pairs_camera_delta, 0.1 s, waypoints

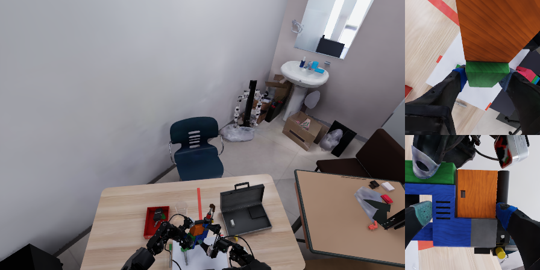R -7 515 1054, -89 -32 34, 27 -94 -18, 82. L -66 552 1049, 51 58 64, 60 29 -74, 40. Camera 1256, -1 -70 -71

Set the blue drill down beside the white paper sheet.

R: position x=+2 y=-4 z=+1 rotation rx=+0.1 ry=+0.2 rz=+0.3 grip=-17 | L: position x=+0 y=+3 z=+0 rotation rx=+0.2 ry=+0.4 rz=+0.0 grip=-10
